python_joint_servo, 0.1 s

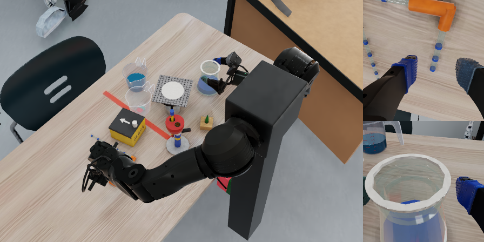R joints 10 34 -29 40 33 19 44, 342 -295 92, 97 19 -17, 19 -98 0, 89. L joints -58 -43 82 49 82 -15 -43, 361 243 61, 27 -6 -96, -23 96 -13, 41. Camera -186 544 1206, 35 -44 -83, -78 -63 1
right.servo_j([0.177, 0.587, -0.512, 0.699, 0.577, 0.336, 0.771])
right.gripper.move(0.089)
left.servo_j([-1.006, -0.747, 1.429, 0.855, 1.432, -0.254, -0.752])
left.gripper.move(0.041)

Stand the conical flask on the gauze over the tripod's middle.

right.servo_j([0.183, 0.585, -0.518, 0.690, 0.574, 0.345, 0.766])
right.gripper.move(0.090)
left.gripper.move(0.042)
